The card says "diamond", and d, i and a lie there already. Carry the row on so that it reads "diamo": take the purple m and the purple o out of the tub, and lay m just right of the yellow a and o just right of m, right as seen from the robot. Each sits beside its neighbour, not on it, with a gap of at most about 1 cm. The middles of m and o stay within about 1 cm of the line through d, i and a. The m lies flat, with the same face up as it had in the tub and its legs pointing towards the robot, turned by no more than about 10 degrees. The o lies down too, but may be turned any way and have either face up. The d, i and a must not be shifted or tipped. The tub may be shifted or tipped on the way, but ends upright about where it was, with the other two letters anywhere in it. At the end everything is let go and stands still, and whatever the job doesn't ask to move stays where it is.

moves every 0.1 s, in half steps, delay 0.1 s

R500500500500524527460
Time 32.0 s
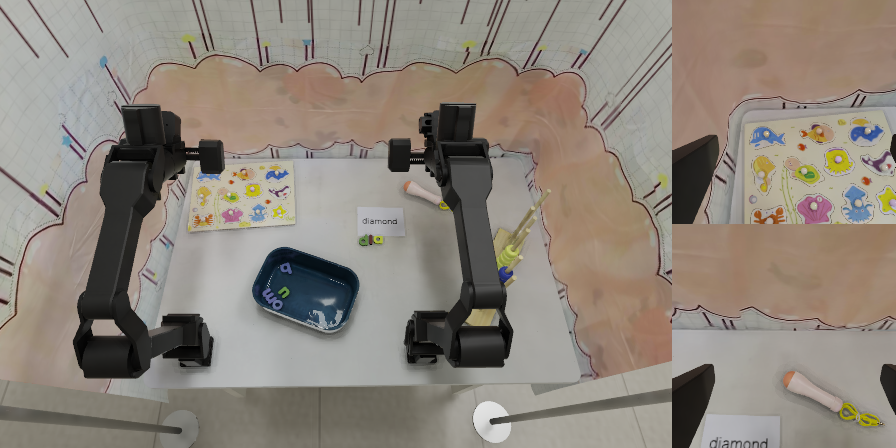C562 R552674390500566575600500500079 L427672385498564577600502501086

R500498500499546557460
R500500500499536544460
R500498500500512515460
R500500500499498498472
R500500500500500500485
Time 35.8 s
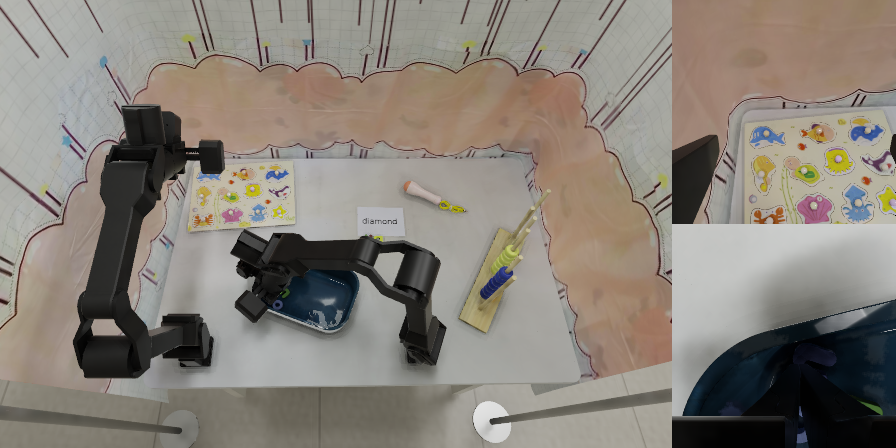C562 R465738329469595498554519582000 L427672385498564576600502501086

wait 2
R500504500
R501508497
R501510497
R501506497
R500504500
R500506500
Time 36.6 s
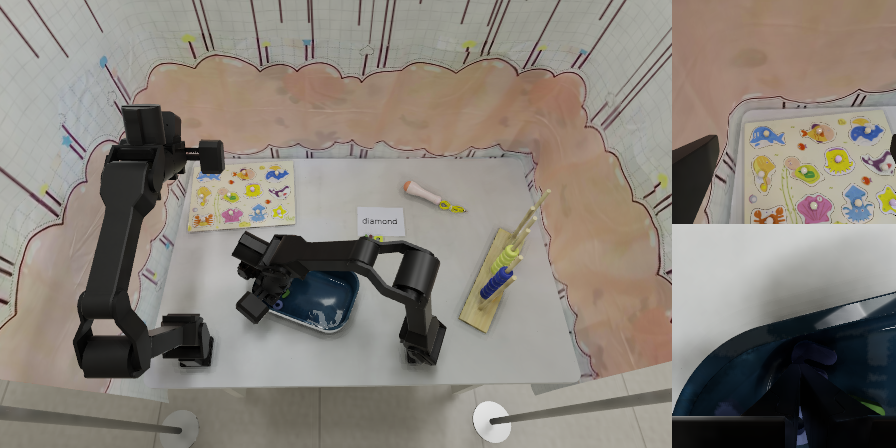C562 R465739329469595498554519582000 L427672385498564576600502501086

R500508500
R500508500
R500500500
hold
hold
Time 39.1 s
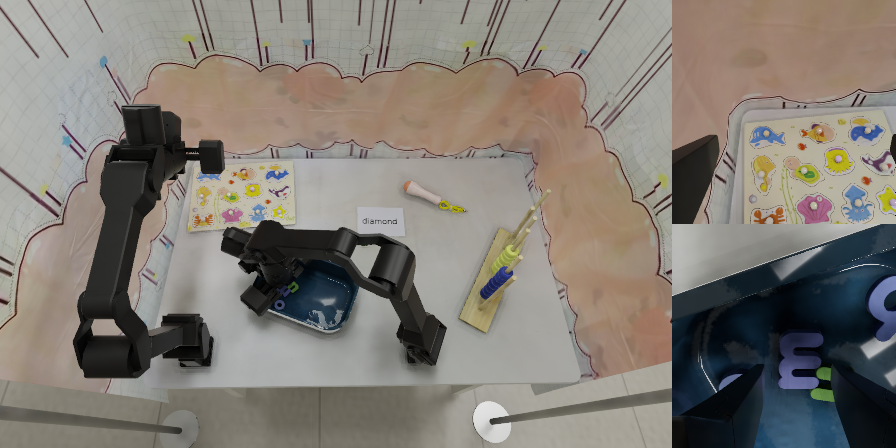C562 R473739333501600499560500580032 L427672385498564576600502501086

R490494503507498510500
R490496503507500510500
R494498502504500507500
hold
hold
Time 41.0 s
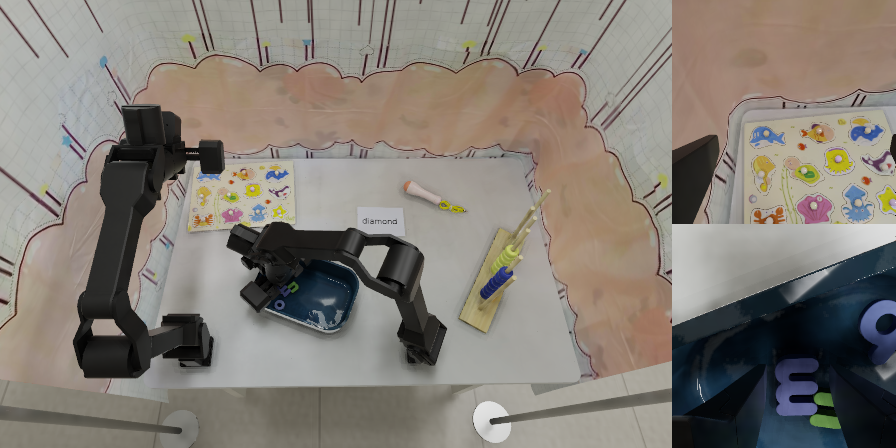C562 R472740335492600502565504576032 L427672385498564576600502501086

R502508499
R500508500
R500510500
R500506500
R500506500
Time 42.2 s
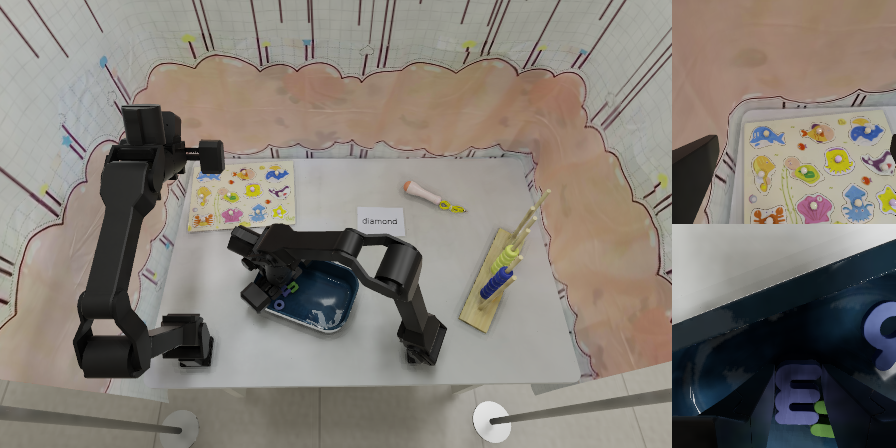C562 R472742335492600502565504576022 L427672385498564576600502501086

R498498501500500500495
hold
R500498500
R500460500498512501500
R500422500498524501500
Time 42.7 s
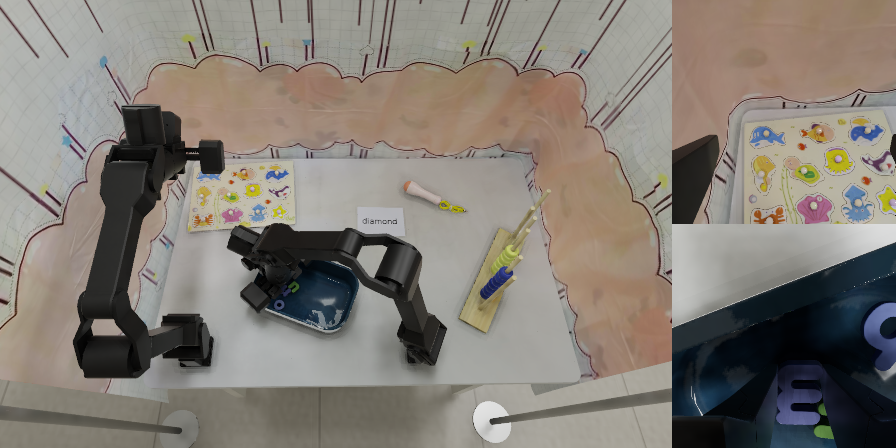C562 R471740336492600502566504575021 L427672385498564576600502501086

R498400501497534503507
R502400499496538501500
R500440500492568502500
R502480499489598504500
R502502499487612504500
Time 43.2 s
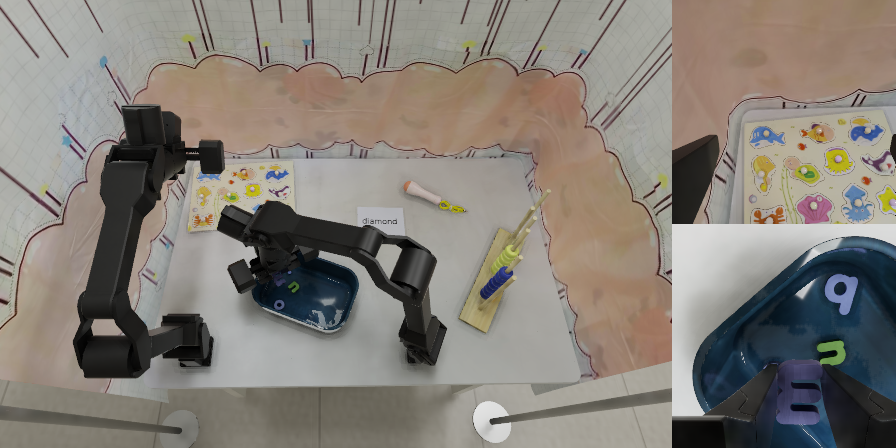C562 R471722335492600502594507532021 L427672385498564576600502501086

R500500500487612504500
R500498500492568502500
R500500500496522501500
hold
hold
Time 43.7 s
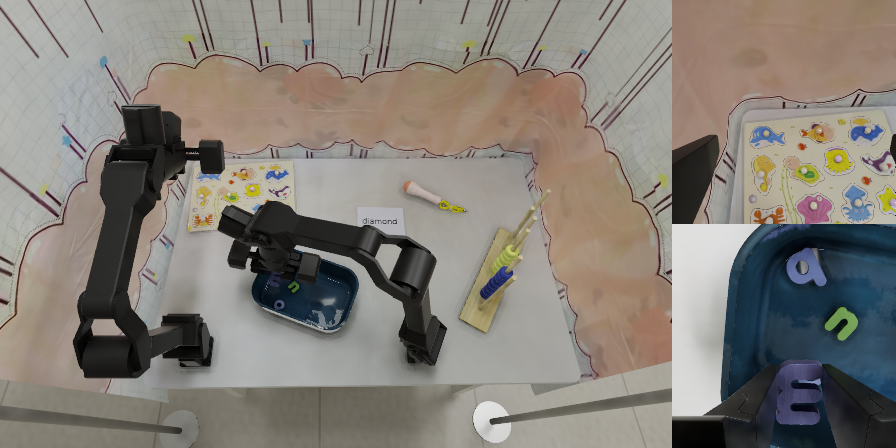C562 R471722336492600501598508484021 L427672385498564576600502501086

hold
R507498508500508500500
R527500533501524497500
R557500566501546496500
R586500590499568492500
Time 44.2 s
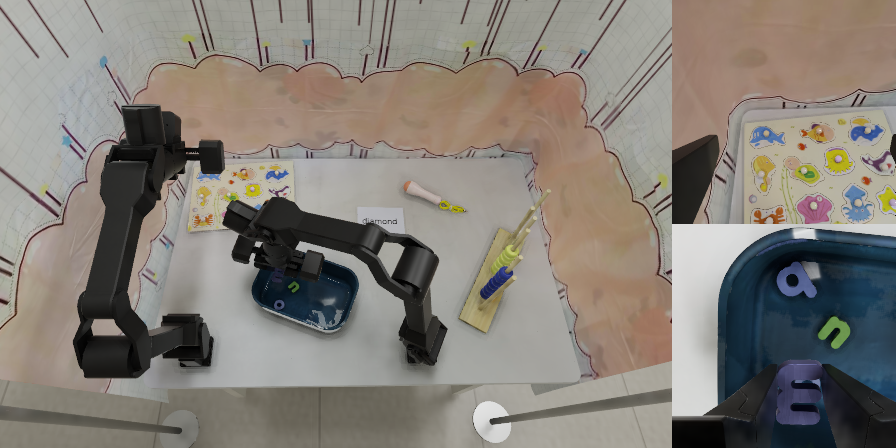C562 R476722341493600503595507468021 L427672385498564576600502501086

R611500599499582490500
R632500596499592490500
R643500585499596490500
R648498570499594490500
R640498550499588492500
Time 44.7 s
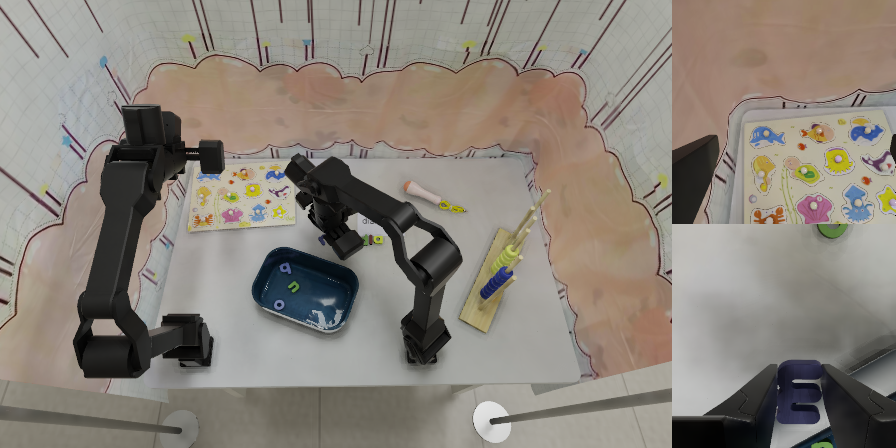C562 R508721364506600503544500410021 L427672385498564576600502501086

R623498530499576492500
R593500516500558494500
R555498508499534496500
R524500503499514498500
R504498501
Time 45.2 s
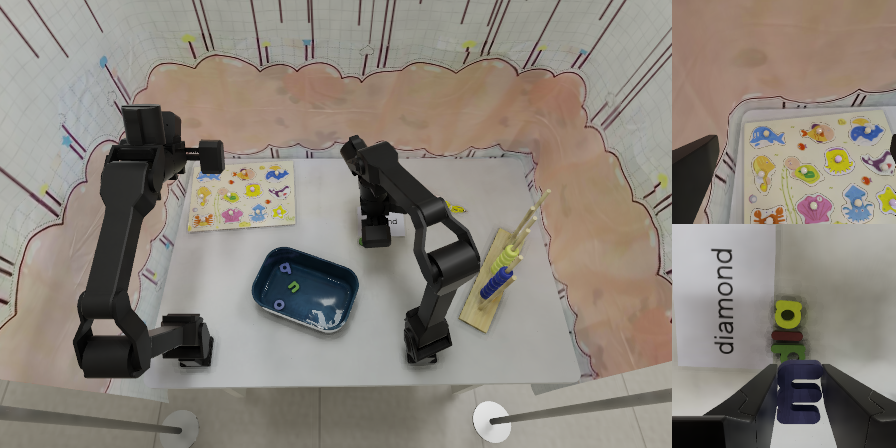C562 R528721368511599499503499400021 L427672385498564576600502501086

hold
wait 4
R509512503
R531540513
R558570517500498500500
R574586514
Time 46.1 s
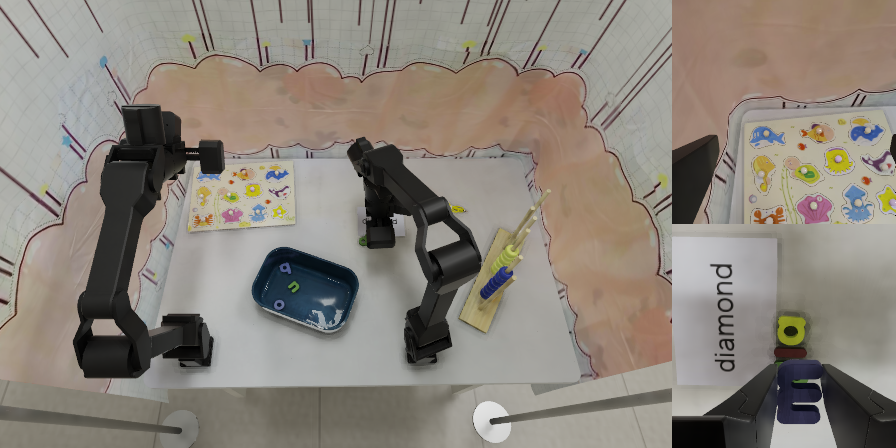C562 R534728370511599499503499400021 L427672385498564576600502501086

R571578505500496500500
R551554501
R521522500
R503504501
hold
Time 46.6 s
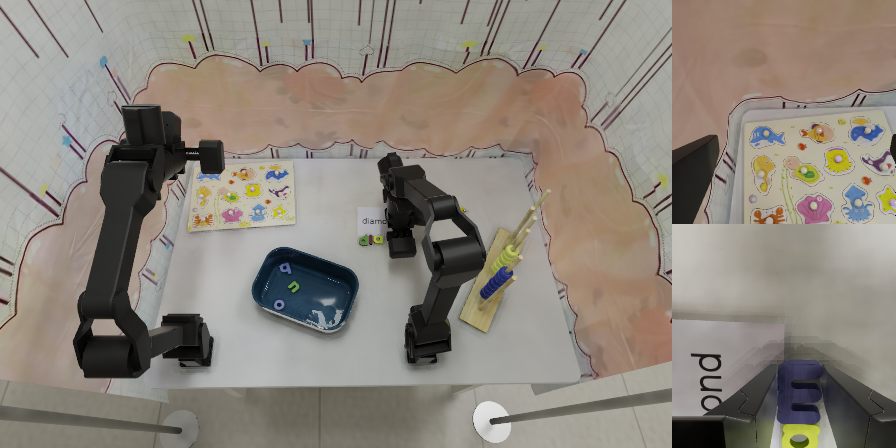C562 R544739370511599499505499400021 L427672385498564576600502501086

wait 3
R500504500
R500508500
R502510499
R499510498
R497508497
R496508499
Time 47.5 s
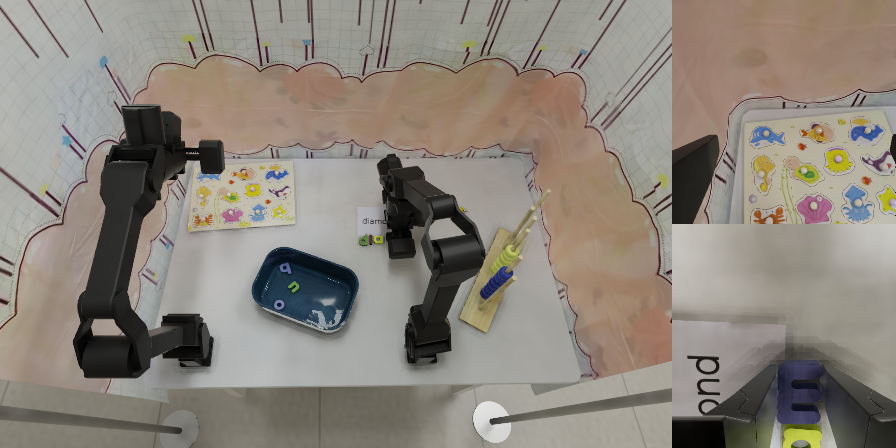C562 R544741370511599500505499400021 L427672385498564576600502501086

R497506499
R497506499
R497508497
R495508497
R500500500
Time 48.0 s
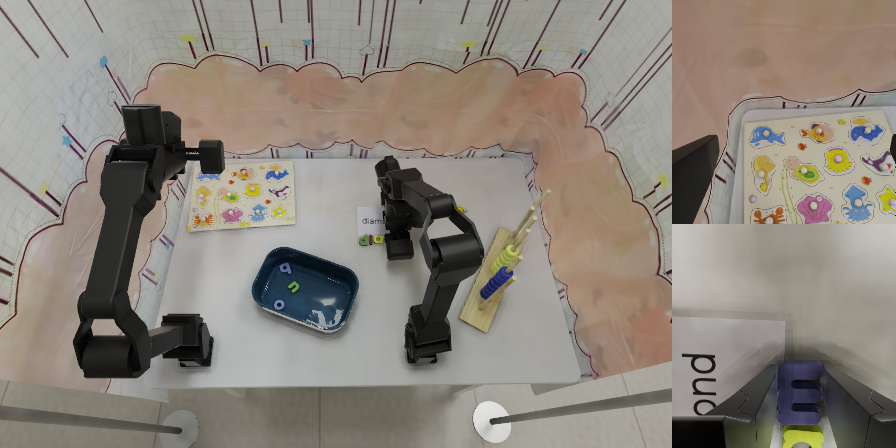C562 R543742371511599500505500400021 L427672385498564576600502501086

R500500500
hold
hold
R500500500502500499514
R500500500
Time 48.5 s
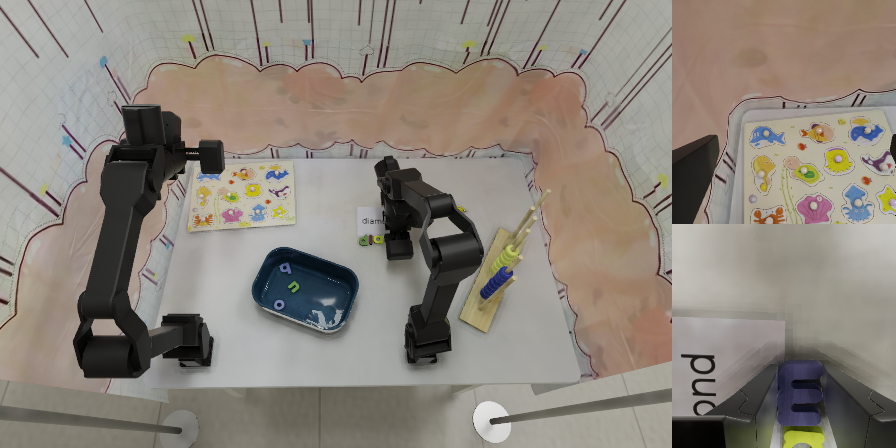C562 R543742370511599500505499400025 L427672385498564576600502501086

R498498501500500500507
R500496500500500500495
R502456499
R499420498
R500396500
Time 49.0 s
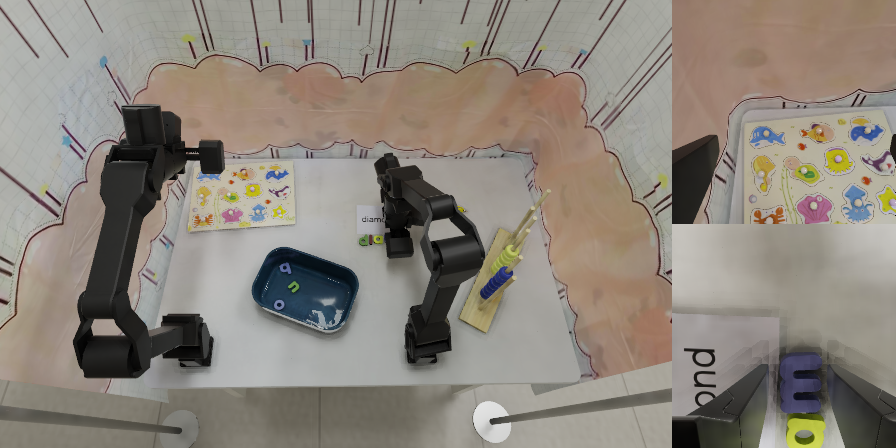C562 R543735371511599500505499400030 L427672385498564576600502501086

R500396500
R500436500
R499478498
hold
hold
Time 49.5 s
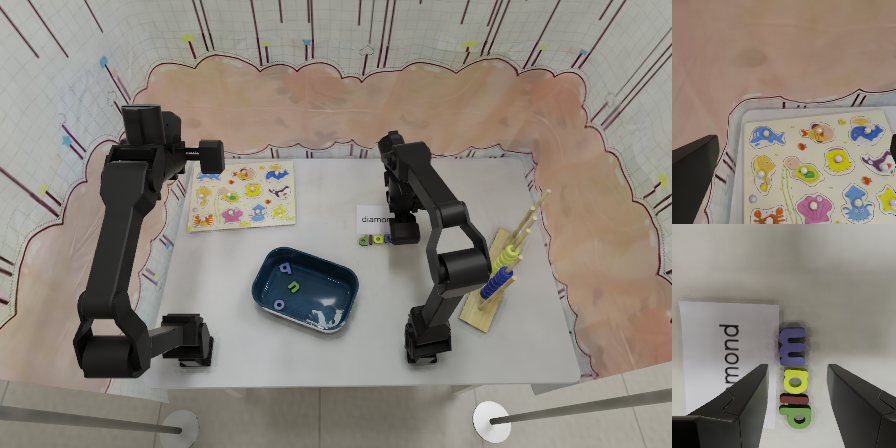C562 R543721371511599500505499400030 L427672385498564576600502501086

hold
R487500500499496503500
R458500499499484504500
R420500492499470509500
R380500480496456514500
R352500463495444516500
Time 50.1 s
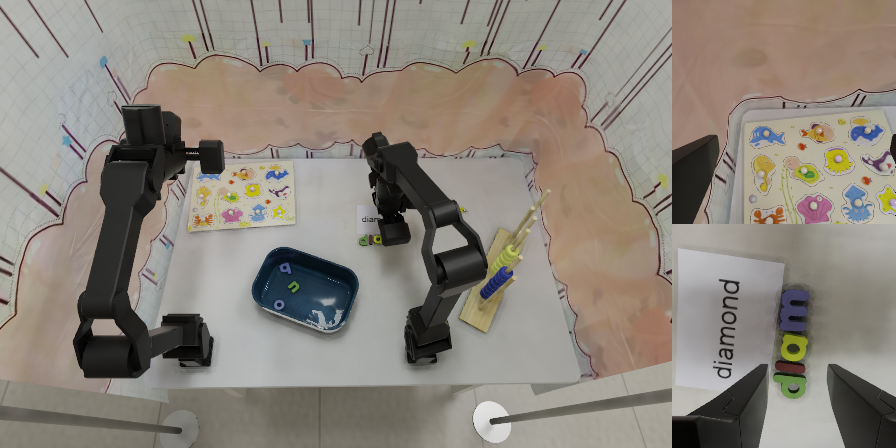C562 R529722369506600500523499403030 L427672385498564576600502501086

R338500441493438519500
R335500416492434520500
R343498397489432518500
R357496382488434516500
R381496377488440514500
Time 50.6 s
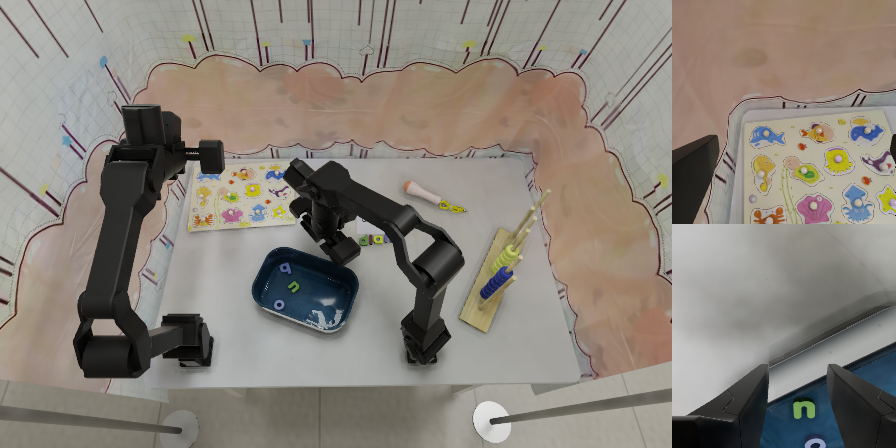C562 R490722348492599491572499430030 L427672385498564576600502501086

R408496384489450512500
R437498407492462509500
R463498443496476506500
R486498477497490503500
R497498497
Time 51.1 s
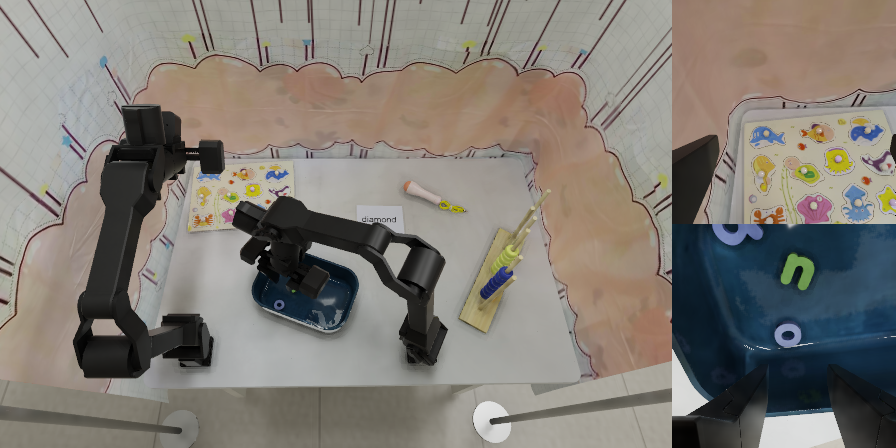C562 R475721328489598481588501453030 L427672385498564576600502501086

hold
hold
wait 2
R492520496
R481568485
R477604474501498497500
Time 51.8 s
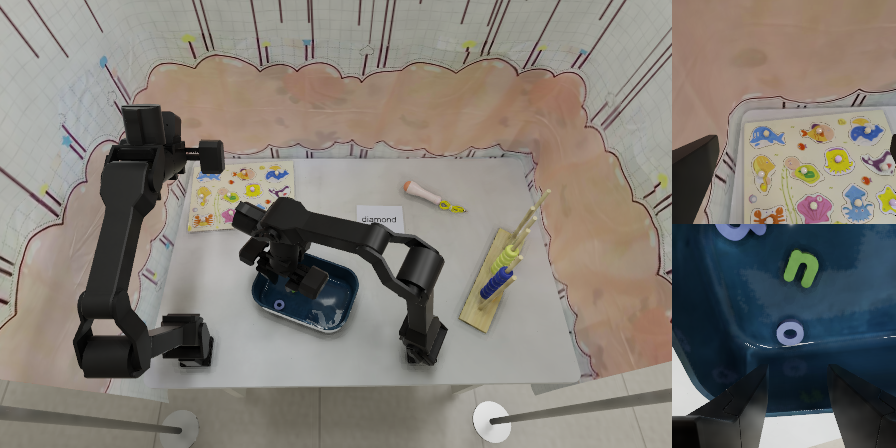C562 R474726327489598481589501454030 L427672385498564576600502501086

R484592476
R492544488
R497510499
hold
hold
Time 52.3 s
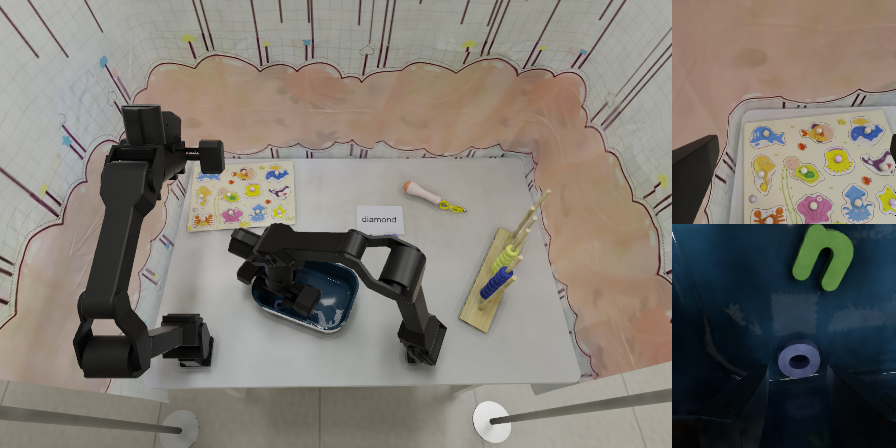C562 R472738324490598481589500455030 L427672385498564576600502501086

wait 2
R500502500
R500506500
R502510499
R502512499
R502512499
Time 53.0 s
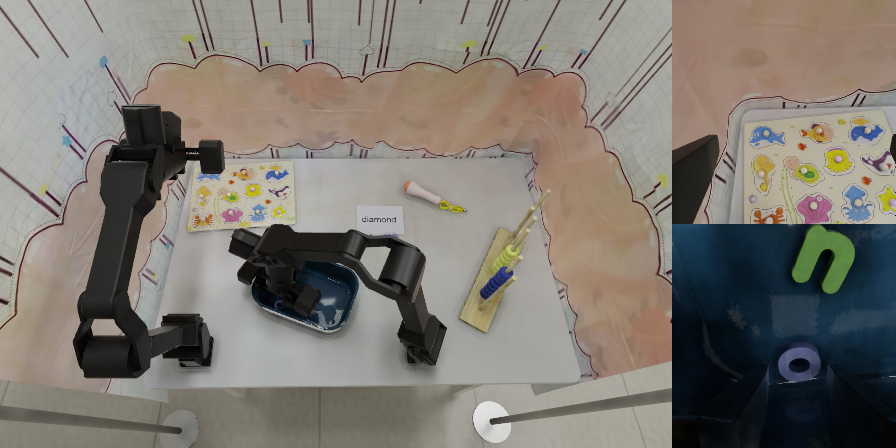C562 R472739324490598481589501455030 L427672385498564576600502501086

R500510500
R502510499
R500508500
R500508500
R500508500
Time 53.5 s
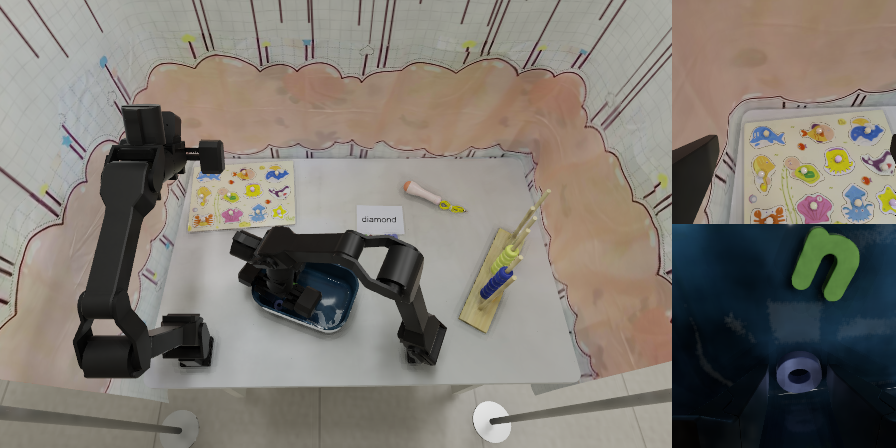C562 R472741324490598481589501455030 L427672385498564576600502501086

R502508499
R502506499
R500500500
hold
hold
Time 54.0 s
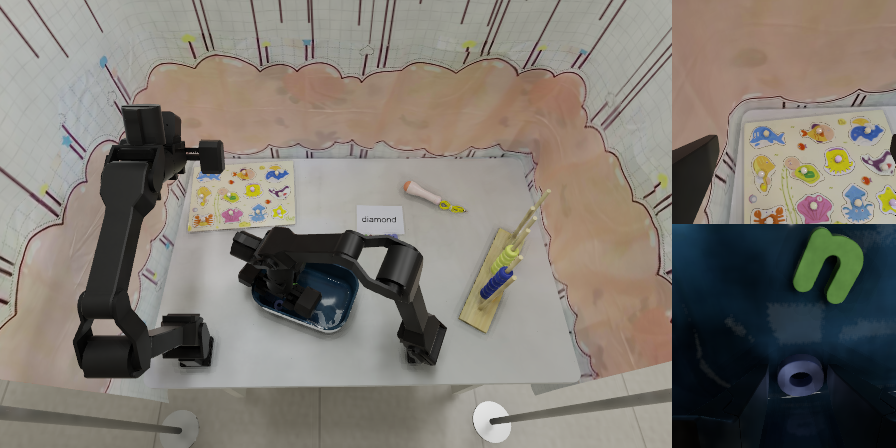C562 R472742324490598481589501455030 L427672385498564576600502501086

hold
R500498500501500502493
R500498500500500500493
R502500499500500500489
R500498500500500500495
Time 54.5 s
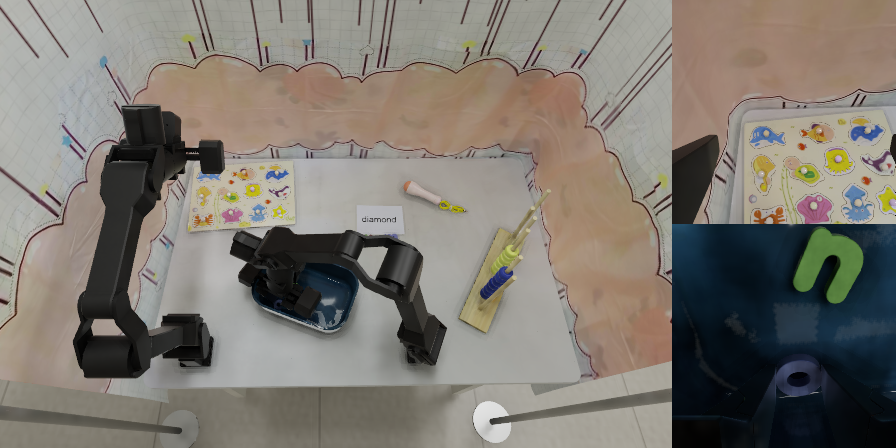C562 R472741324490598481589501455022 L427672385498564576600502501086

R500500500500500500495
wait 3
R500498500500500500506
hold
R500460500499512498500
R500422500497524497500
R500400500496534495500
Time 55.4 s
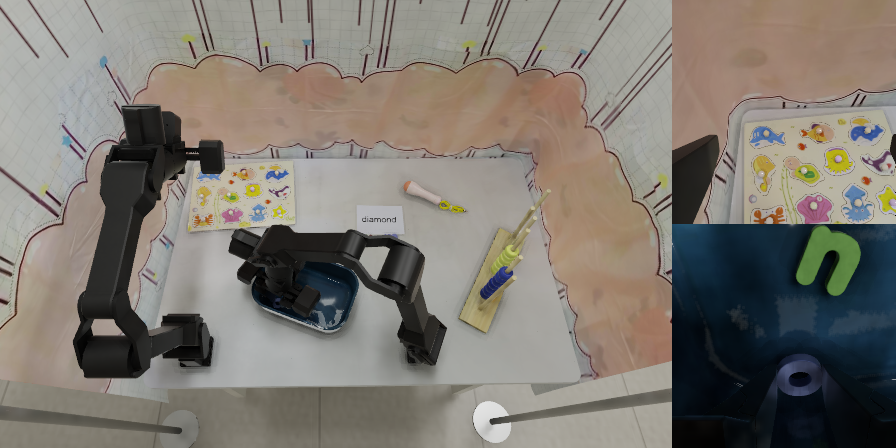C562 R471734324489598482585500448021 L427672385498564576600502501086

R499400498494536494500
R500440500497522497500
R502480499499508498500
hold
hold
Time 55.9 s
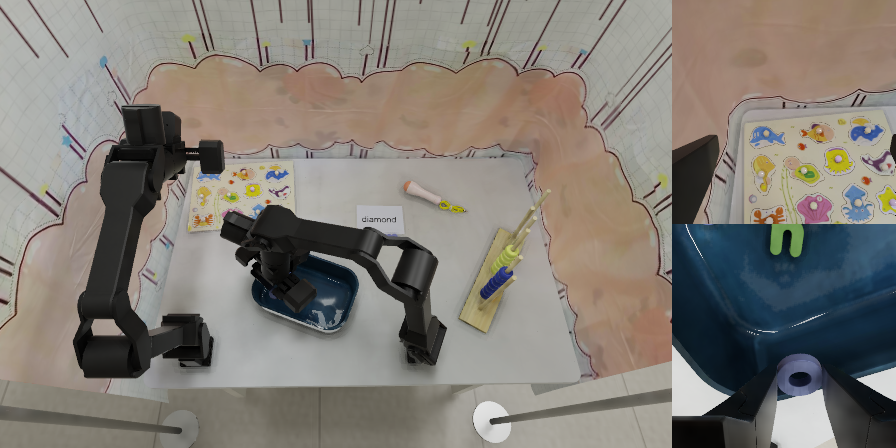C562 R471722324490598482575496435021 L427672385498564576600502501086

hold
R504500505
R512500524500506500500
R523500547500514500500
R539498569501520502500
R554498583501526502500
R572498593500530500500
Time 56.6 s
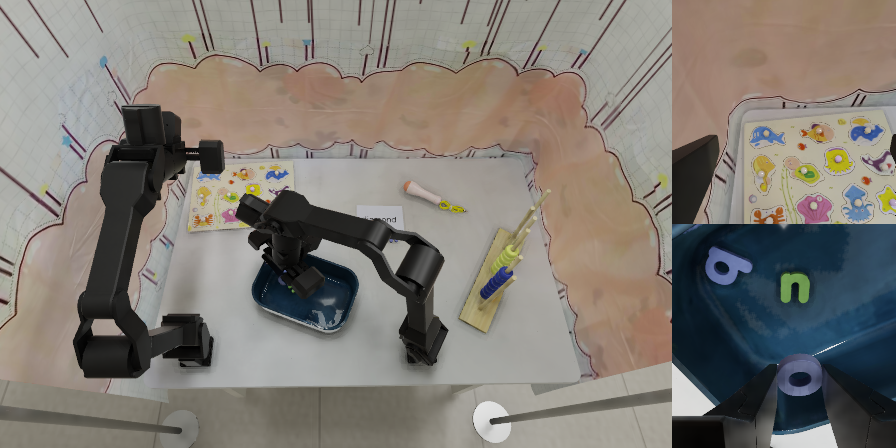C562 R479722337487598484566496425021 L427672385498564576600502501086

R586500598500534500500
R600500596500536500500
R610498589502538499500
R620498579503538501500
R624500567503538501500
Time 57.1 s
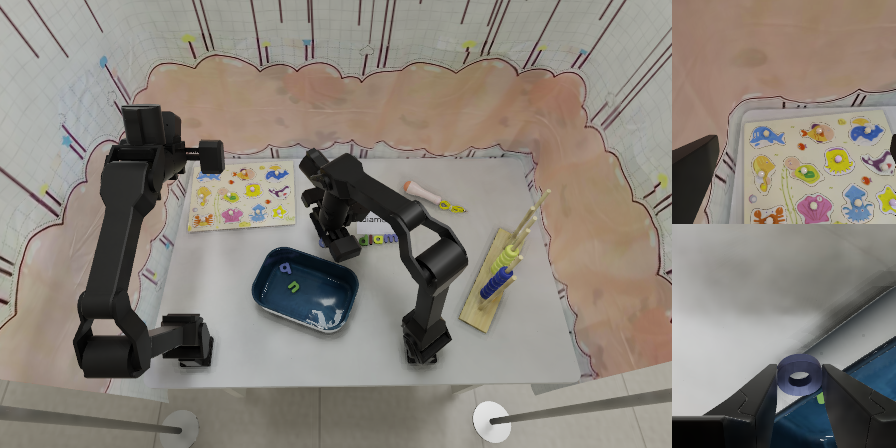C562 R507721362482598490536498407021 L427672385498564576600502501086

R624500553500536500500
R618500540500534500500
R609500526500532500500
R595500516502528499500
R579500510502524499500
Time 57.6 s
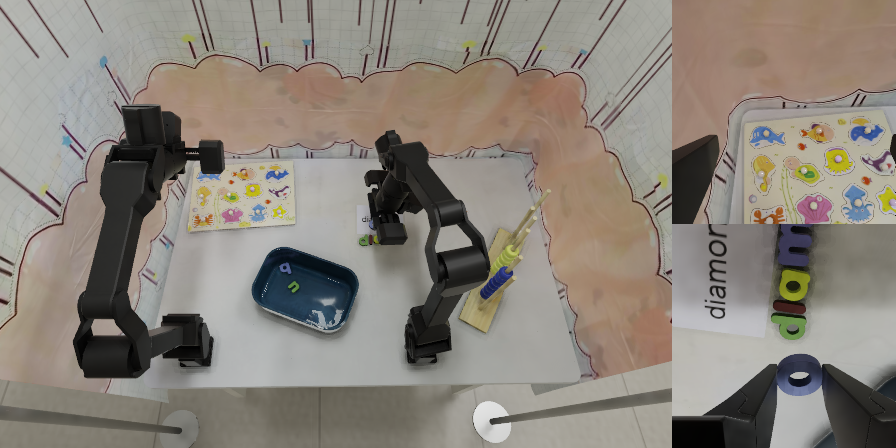C562 R532721369479598496511498401021 L427672385498564576600502501086

R558502504500518500500
R534500500500510500500
R512500498
hold
hold
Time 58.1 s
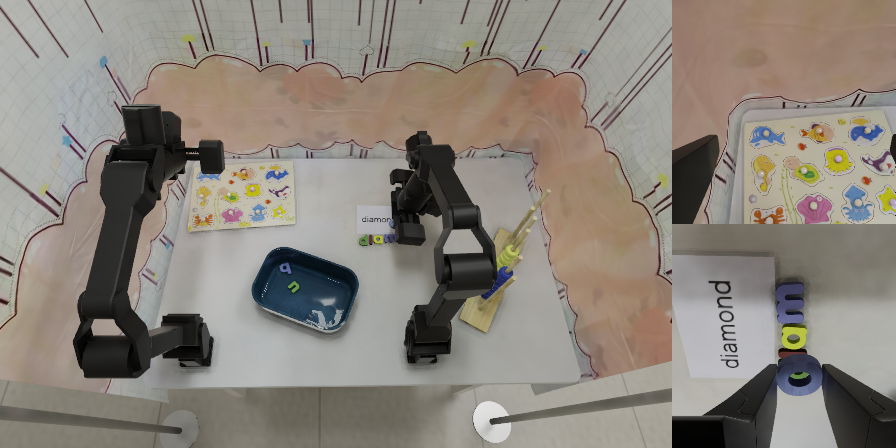C562 R540721370479598498503499400021 L427672385498564576600502501086

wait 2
R513522506
R546574513
R569614507
R563600499
R528546497
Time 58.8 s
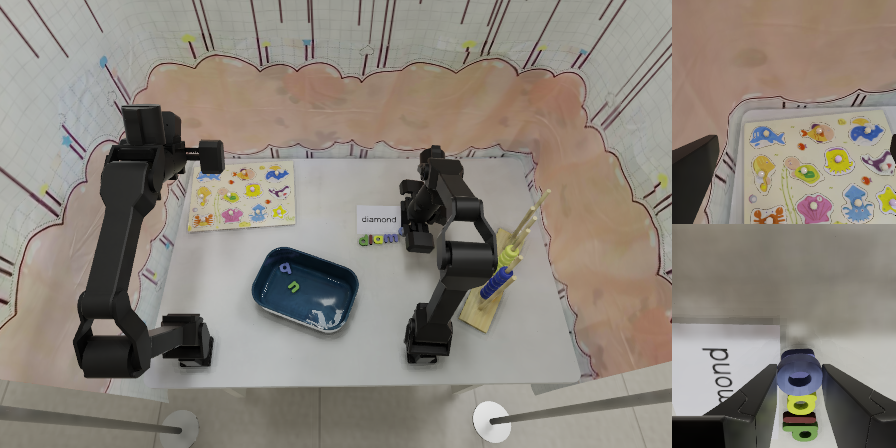C562 R550738371479598499503500400021 L427672385498564576600502501086

R504508501
hold
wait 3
R500504500
R501508497
R502510499
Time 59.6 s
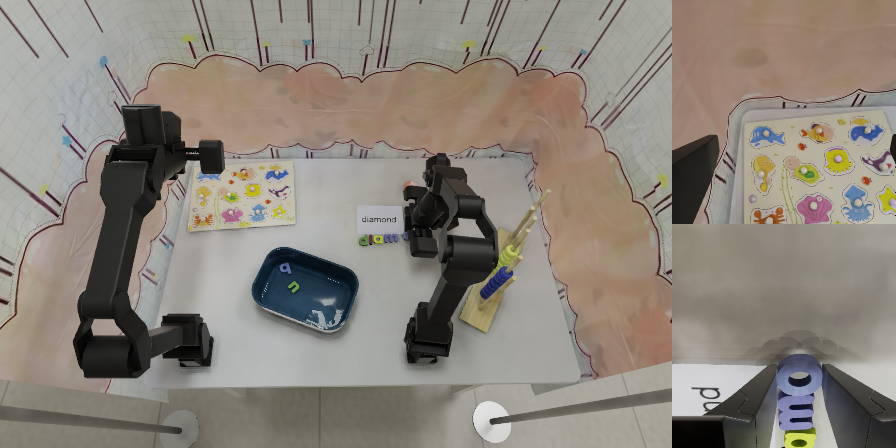C562 R551740371479598498504499400021 L427672385498564576600502501086

R498508501
R496508499
R493508498
R495508497
R496508499
